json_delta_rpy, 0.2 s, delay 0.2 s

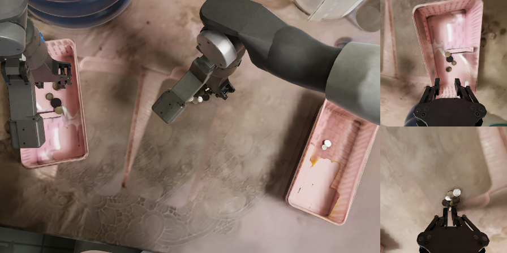R 403 -34 13, -1 -1 -100, 57 82 -1, 9. L 335 246 94, -1 0 -100, -19 98 0, 32. Camera 145 25 847, 20 -4 -98, 16 -98 8

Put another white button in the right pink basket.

{"right": {"position": {"x": -0.4, "y": 0.3, "z": 28.8}, "grip": 0.05}, "left": {"position": {"x": 5.8, "y": -27.3, "z": 2.0}, "grip": 0.45}}
